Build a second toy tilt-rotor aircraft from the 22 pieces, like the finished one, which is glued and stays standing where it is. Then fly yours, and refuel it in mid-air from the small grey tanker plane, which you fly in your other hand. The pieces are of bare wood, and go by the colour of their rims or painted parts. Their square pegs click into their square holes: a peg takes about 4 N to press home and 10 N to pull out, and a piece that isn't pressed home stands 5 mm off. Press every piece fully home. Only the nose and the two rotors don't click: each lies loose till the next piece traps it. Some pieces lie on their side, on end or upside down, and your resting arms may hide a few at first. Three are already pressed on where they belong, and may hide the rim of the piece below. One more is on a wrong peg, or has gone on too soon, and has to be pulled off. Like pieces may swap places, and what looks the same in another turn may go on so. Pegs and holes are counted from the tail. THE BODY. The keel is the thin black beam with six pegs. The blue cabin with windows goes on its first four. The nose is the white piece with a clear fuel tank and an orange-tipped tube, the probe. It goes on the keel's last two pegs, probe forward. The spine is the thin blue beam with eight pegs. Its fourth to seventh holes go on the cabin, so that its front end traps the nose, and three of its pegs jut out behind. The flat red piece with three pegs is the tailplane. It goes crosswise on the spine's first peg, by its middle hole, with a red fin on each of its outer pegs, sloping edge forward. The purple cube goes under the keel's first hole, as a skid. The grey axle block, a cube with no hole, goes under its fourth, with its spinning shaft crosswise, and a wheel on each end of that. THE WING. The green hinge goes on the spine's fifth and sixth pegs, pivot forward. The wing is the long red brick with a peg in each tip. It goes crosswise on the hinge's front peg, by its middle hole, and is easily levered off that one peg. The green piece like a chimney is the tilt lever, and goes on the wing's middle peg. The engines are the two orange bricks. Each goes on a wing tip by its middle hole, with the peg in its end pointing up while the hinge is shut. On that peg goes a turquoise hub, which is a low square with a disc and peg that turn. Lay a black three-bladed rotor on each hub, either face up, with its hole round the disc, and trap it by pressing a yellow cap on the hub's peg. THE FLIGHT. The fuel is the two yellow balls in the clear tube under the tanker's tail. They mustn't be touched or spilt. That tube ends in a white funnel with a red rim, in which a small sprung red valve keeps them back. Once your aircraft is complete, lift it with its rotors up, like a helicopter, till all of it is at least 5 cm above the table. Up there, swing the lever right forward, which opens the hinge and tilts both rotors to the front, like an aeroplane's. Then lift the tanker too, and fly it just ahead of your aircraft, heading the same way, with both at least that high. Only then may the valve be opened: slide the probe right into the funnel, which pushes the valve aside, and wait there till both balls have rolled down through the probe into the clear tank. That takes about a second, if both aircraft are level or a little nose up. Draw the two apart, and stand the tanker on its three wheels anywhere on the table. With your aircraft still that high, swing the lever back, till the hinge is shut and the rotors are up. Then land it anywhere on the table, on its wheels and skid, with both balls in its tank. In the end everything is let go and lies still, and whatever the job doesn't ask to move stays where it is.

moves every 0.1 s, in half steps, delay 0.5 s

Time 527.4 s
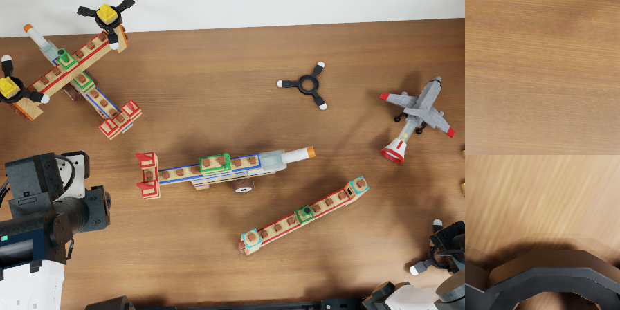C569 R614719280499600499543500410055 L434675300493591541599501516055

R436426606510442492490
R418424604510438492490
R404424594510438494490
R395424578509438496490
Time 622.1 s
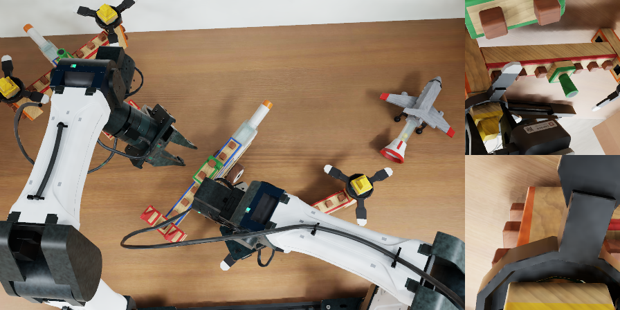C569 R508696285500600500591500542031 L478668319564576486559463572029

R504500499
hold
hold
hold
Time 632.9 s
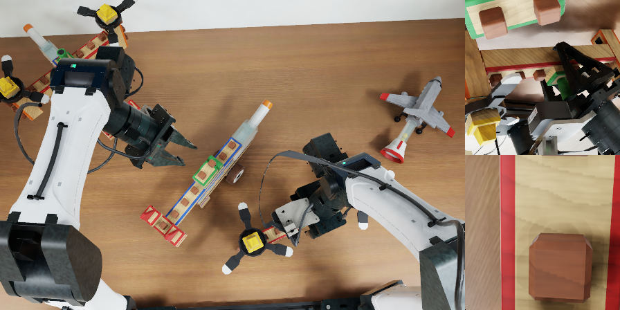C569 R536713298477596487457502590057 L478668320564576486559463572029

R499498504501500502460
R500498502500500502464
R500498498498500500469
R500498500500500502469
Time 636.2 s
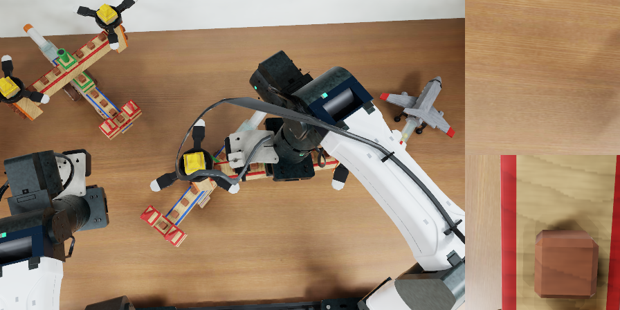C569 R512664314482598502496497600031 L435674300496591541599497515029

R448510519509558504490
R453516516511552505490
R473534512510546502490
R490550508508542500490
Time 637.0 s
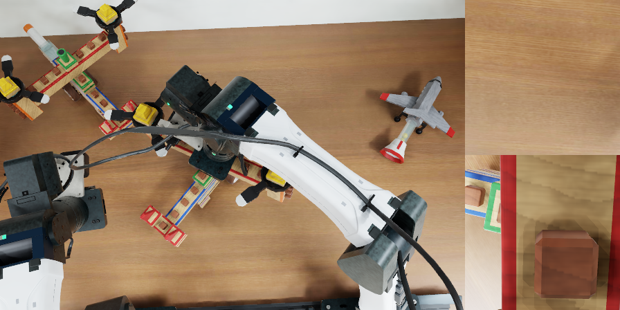C569 R489670319485598514547494588031 L433675300493591541599500516029

R500494516513508505490
R501486515513506505490
R504482511512506503490
R506482510512506503490
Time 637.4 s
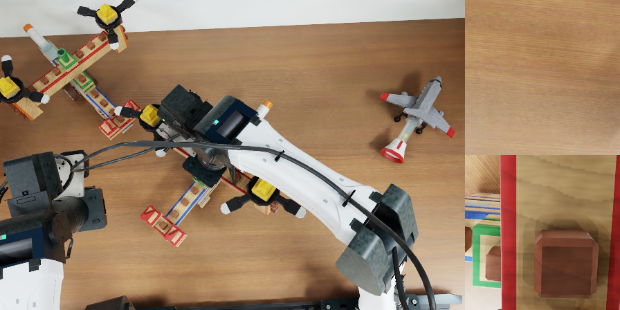C569 R488683320488598515559495581031 L433675300493591541599500516029

R508482508510506502490
R510482509510506502490
R508482508510506502490
R509482506510504502490
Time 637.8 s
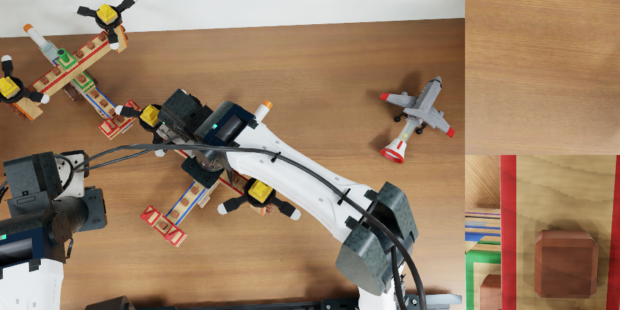C569 R486685321486597517559495580031 L433675300493591541599500516029

R509482506510504500490
R507484506508502502490
R503488505
R501496502
R500500500
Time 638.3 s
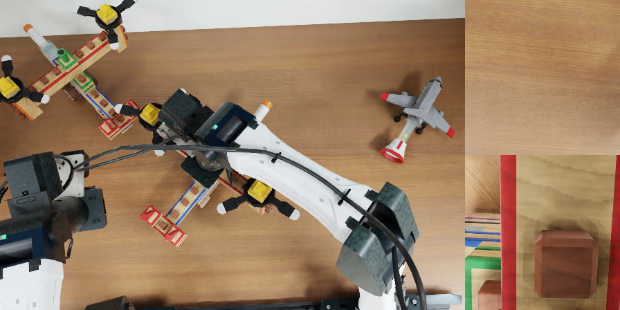C569 R486685321486597518560494580031 L433675300493591541599500516029

hold
hold
R498506500
R498508501
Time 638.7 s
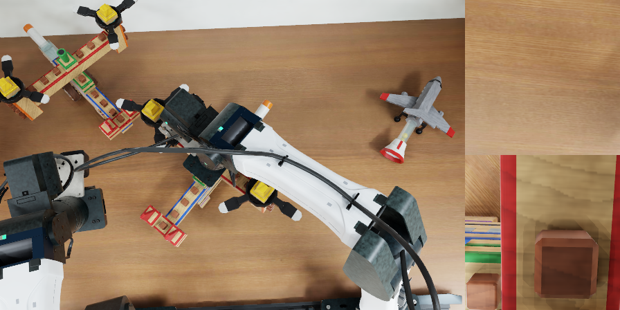C569 R487682322485596522561491579031 L433675300493591541599500516029

R504512501499502498490
R506514499497504495490
R504512501499502498490
R499510504
R499510504
R497508503
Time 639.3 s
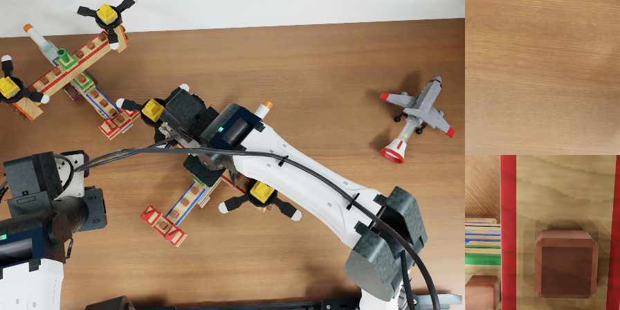C569 R487683322485596523561491579031 L433675300493591541599500516029

R497508503
R497508503
R499508504
R497506503
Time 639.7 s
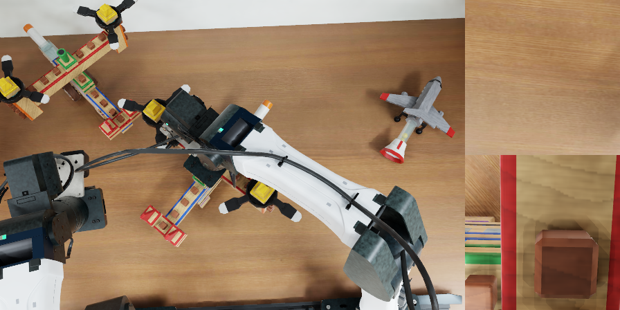C569 R487683322486596523562491578031 L433675300493591541599500516029

R497506503
R497506503
R497506503
R497506503
R497504503
hold
R499496504
R500496502
R500496502
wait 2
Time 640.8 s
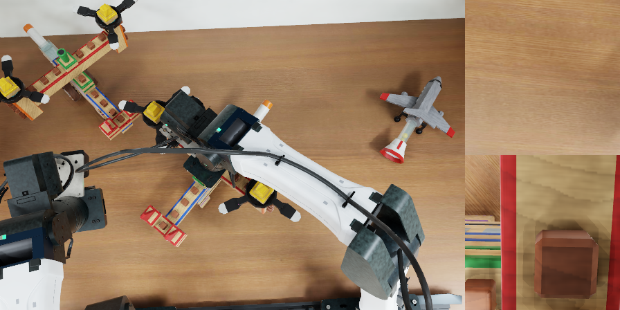C569 R487685322486597522562491578031 L433675300493591541599500516029

hold
hold
hold
R500504500
R500510500
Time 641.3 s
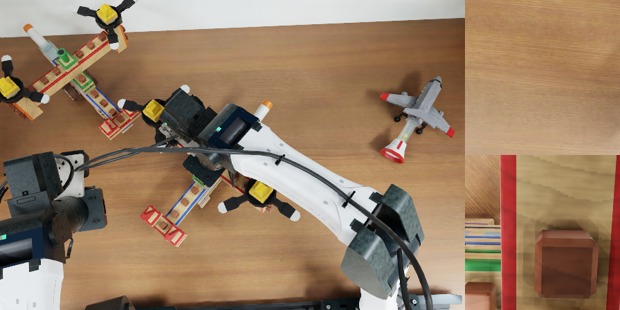C569 R487684323486596522562491578031 L433675300493591541599500516029

R500514500499500498490
R500518498
R500518498
R502514499
R502512499
R502512499
R502514499
R502512499
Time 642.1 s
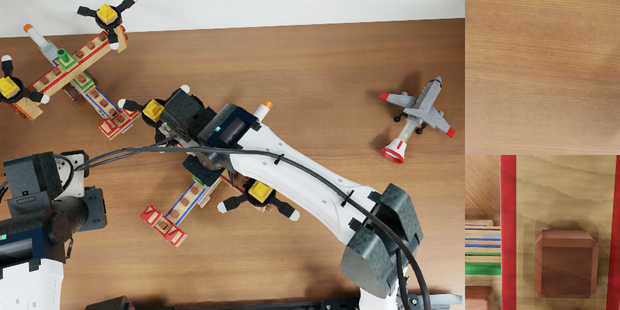C569 R487685323486597522562491578031 L433675300493591541599500516029

R502512499
R503514497
R503514497
R505514495
R506514493
R506514493
R505514495
R503512495
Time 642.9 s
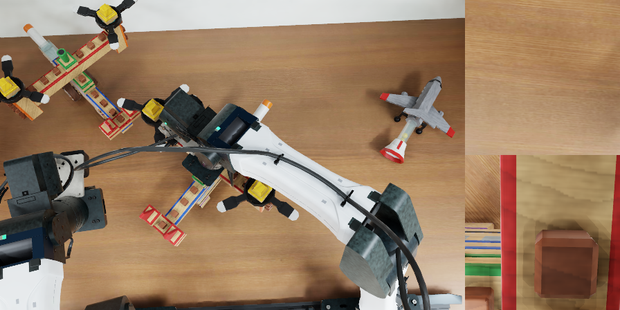C569 R486685323485596523562491578031 L433675300493591541599500516029

R503512495
R499500498500500500490
R496490501501500502490
R494486499
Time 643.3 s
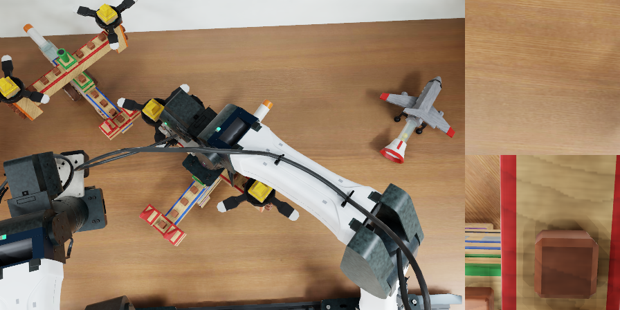C569 R487685323486596523562491578031 L433675300493591541599500516029

R494484499
R501490494499500498490
R508496492497500495490
R501494496498500500490
R496486499
R496484499
R496484499
R496482499
R496482499
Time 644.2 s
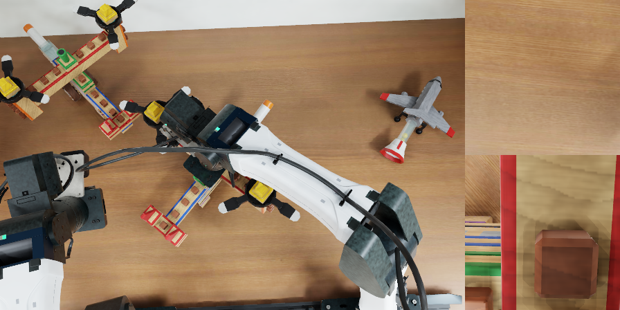C569 R487686323488597522562491578031 L433675300493591541599500516029

R496482499
R496482499
R494482501
R491484502503500505490
R491486504503500505490
R494490501
R496492501
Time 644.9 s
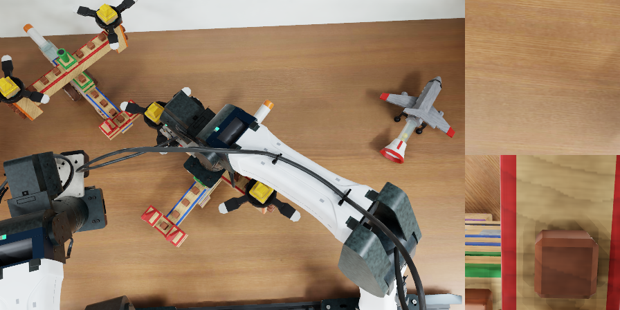C569 R488686322489597521562491578031 L433675300493591541599500516029

R498494500
R498496500
R498496500
R498496500
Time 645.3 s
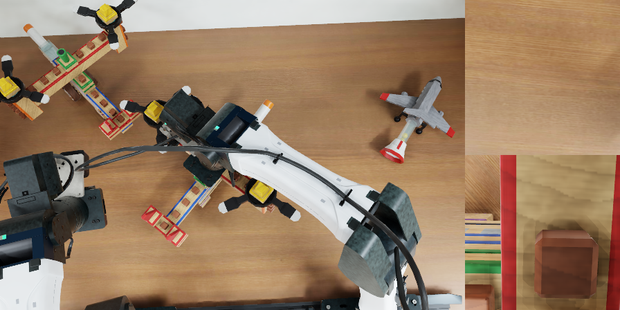C569 R488685323488597521562491578031 L433675300493591541599500516029

R498496500
R498496501
R498496501
R500496502
R498496500
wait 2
R500500500
R500506500
R502510500499500498490
R505516497
R505516495495500495490
R505516495495500495490
R505516495497500495490
R505516495497500495490
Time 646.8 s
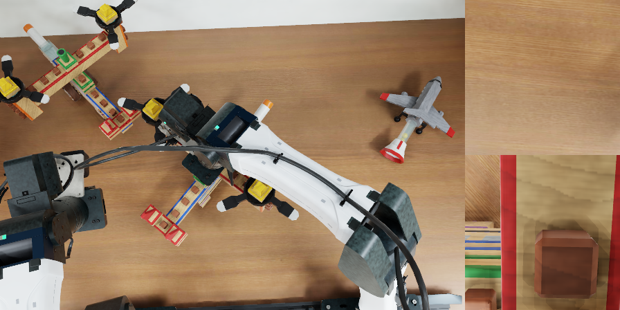C569 R487684324486596523562491578031 L433675300493591541599500516029

R505516495497500495490
R505516495495500495490
R505516495495500495490
R503516497
R500512500
R500510500
R500508500
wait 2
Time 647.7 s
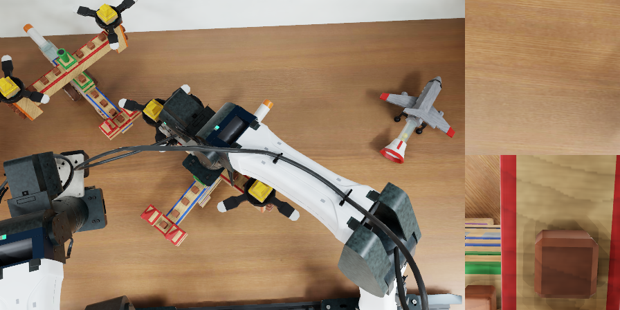C569 R487685323487597522562491578031 L433675300493591541599500516029

hold
R510512494498500500490
R519524488495500497490
R525538483491500494490
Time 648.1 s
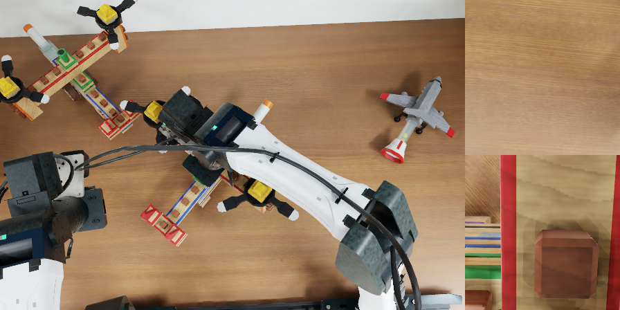C569 R487686323489597521562490578031 L433675300493591541599500516029

R530548478490500491490
R530552478488500489490
R530556476485498486490
R540558468485498484490
R550562460483498484490
R528556478485498484490
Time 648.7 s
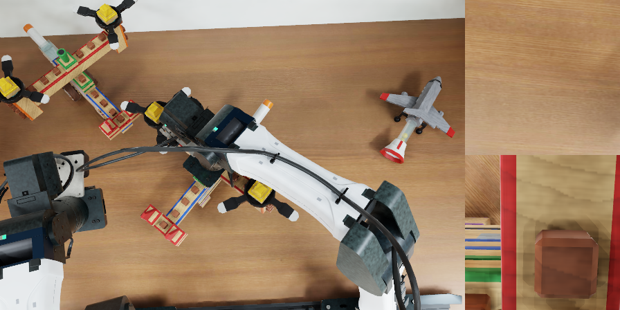C569 R487687323488597522563490577031 L433675300493591541599500516029

R505552495486498482490
R523554483482498479490
R545556465481498477490
R535540473487498485490
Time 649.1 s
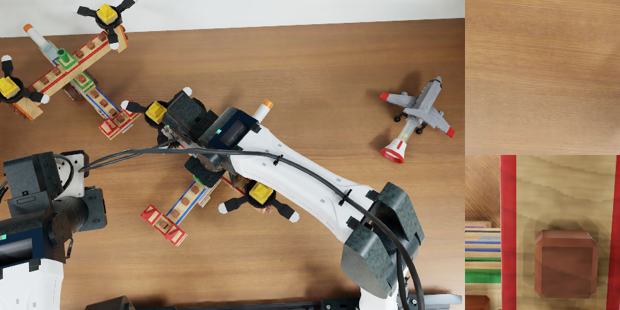C569 R488687323486596523563491577031 L433675300493591541599500516029

R520524484494498492490
R511512490499498498490
R503500495501498502490
R503500495501498502490
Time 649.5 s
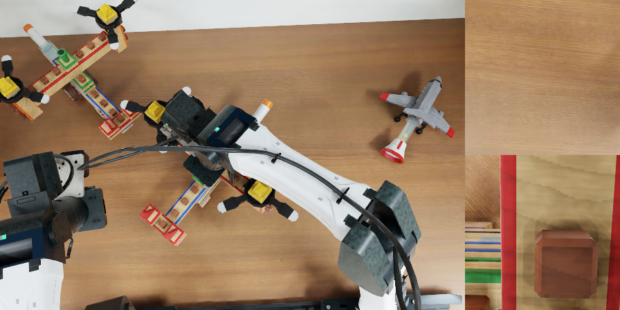C569 R487687323487597521563491577031 L433675300493591541599500516029

R502498499503498503490
R505498497
R505500497
R505498497
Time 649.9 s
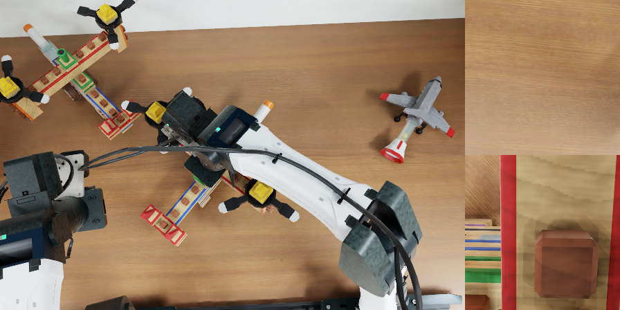C569 R487687323487597521563492577031 L433675300493591541599500516029

R505498497
R505500497
R505500497
R503498497
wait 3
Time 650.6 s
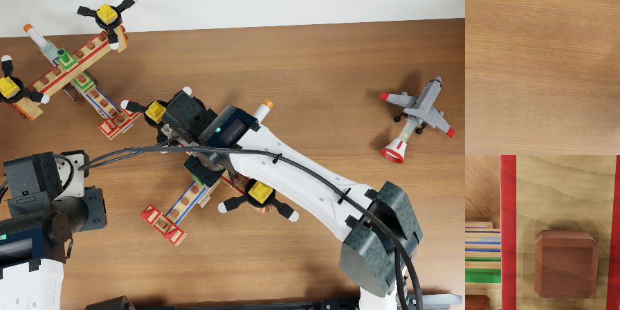C569 R487687323486597522563492577031 L433675300493591541599500516029

R502498499500498500514
R502498500500498500507
R502498500500498500505
hold
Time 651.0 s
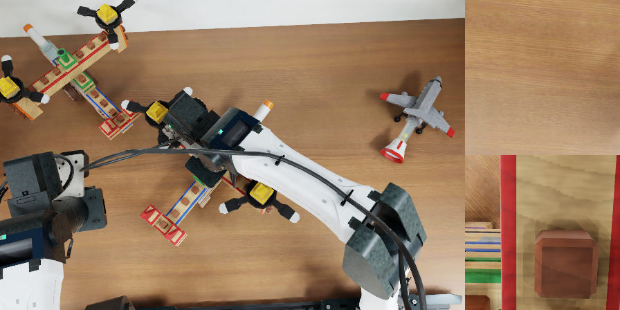C569 R488688323485596522563492577031 L433675300493591541599500516029

hold
hold
hold
R496486501501502502500
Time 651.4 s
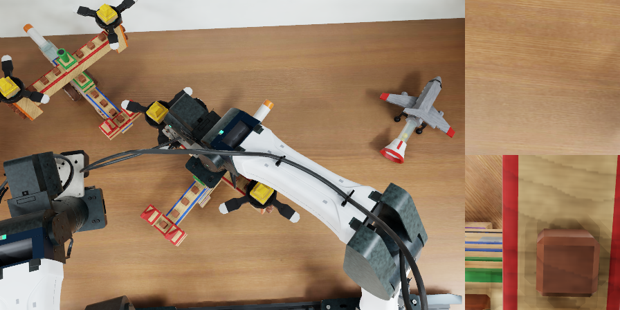C569 R488687323485596523562491578039 L433675300493591541599500516029

R491472502503502505500
R487434503504502507500
R482398508508502510500
R479376511509502512500
R485382505508502510500
R495416495503502505500
R500450490499502498500
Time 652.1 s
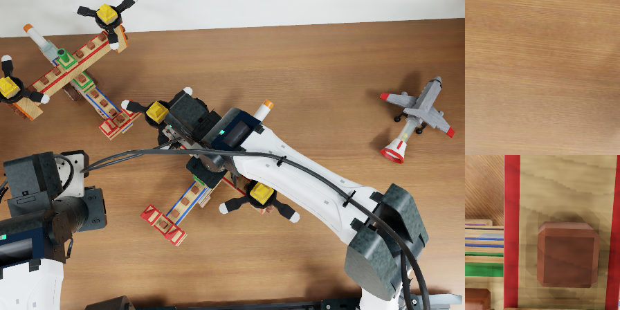C569 R488686323486597522562491578038 L433675300493591541599500516029

R505484489495502495500
R499500494495504495500
R495512497495504495500
R490510500
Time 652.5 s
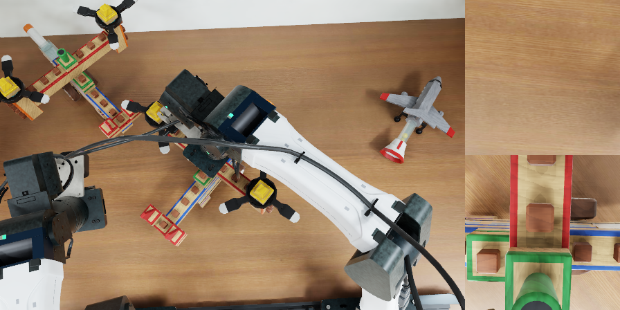C569 R488666323482595525562491578038 L433675300493591541599500516029

R487508503
R487508503
R487510503
R487508503
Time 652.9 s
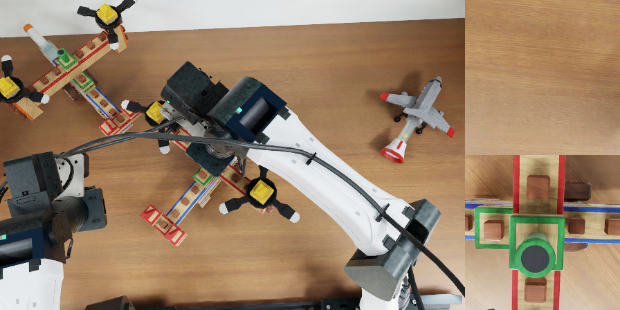C569 R491663320485596523562491578038 L433675300493591541599500516029

R489510504
R493508503
R498504501
hold
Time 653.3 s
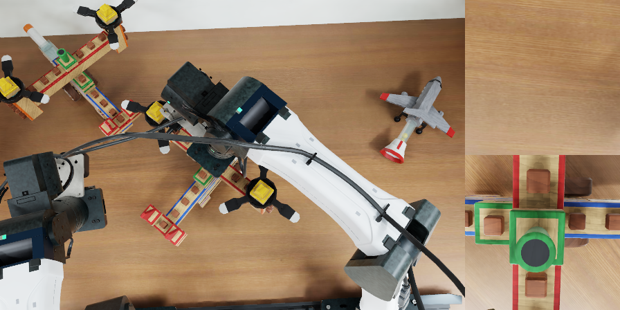C569 R491663320485596523562492578038 L433675300493591541599500516029

hold
hold
R497488503501500502500 L497502497498498500525
R495478505503500505500 L495506497497498497525
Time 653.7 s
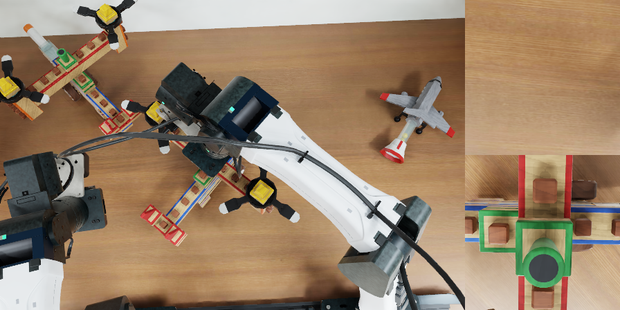C569 R489664320486597522563492577038 L433675300493591541599500516029

R514472510503504505500 L500510492493486486512
R537476511500508502500 L503516486489476477500
R574476517498518501500 L513520478482460461500
R604466529501526504500 L522518476481448448500
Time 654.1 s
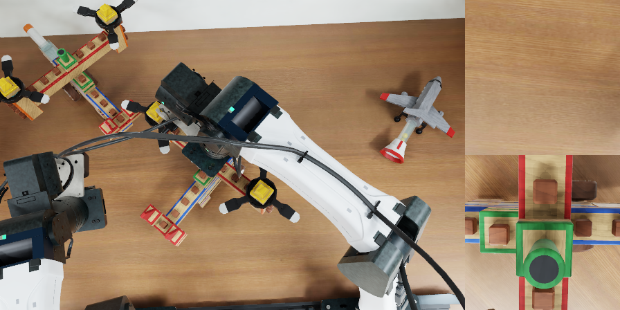C569 R489664321486597522563492577038 L433675300493591541599500516035

R631460527503532507500 L530512478479438440500
R641462519503534507500 L535504482480432438500
R642472509502534509500 L539496484480428436500
R639482502502534509500 L538488488480424438500
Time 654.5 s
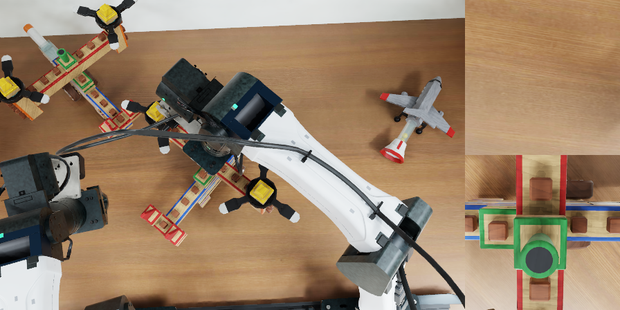C569 R491662321486596522564492576038 L432676298495593537597496524053

R638488491502534509500 L538482495477426439500
R635492485504534509500 L538478497477428441500
R632498471504536509500 L533476501479436448500
R630502463504536509500 L530476503480442454500
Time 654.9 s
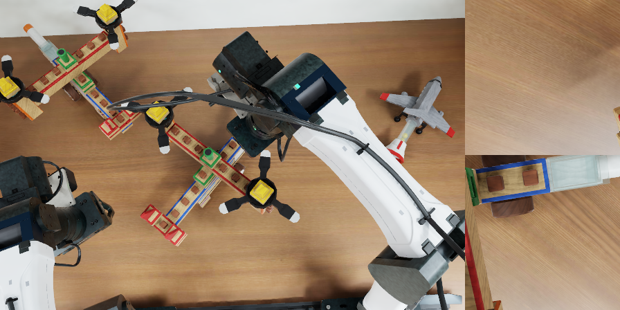C569 R514655327489596527579492561038 L436681291514596522577475559053

R624510451506536508500 L525476506484454463500
R620516446506536508500 L523476505487462468500
R607526437504534507500 L519478507491472475500
R595532436504534507500 L515480506494478480500
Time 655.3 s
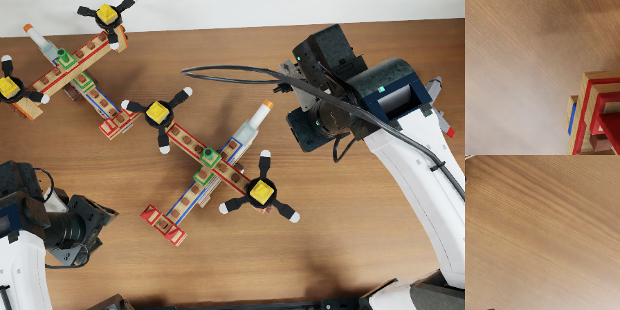C569 R535654327491595530589494544038 L440681288531593518546469583053

R578540438505530505500 L511484507497486487500
R566546439505526505500 L506486508498492491500
R547558447501520504500 L504486507499496494500
R531570456499514504500 L504488507501498494500
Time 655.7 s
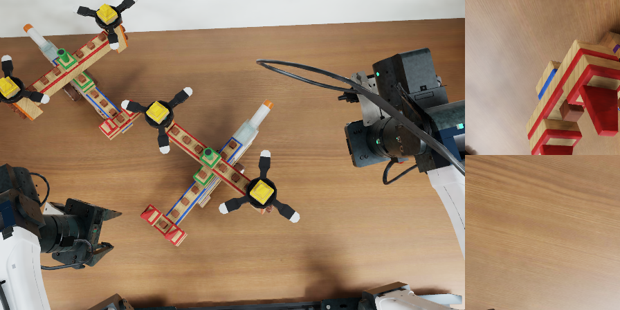C569 R556654319495593536598496522038 L443680287542589517521472594053

R515582471495506503500 L505488505501498494500
R505588477493500503500 L503492505
R501570488497498503500 L501494504
R501550494501498502500
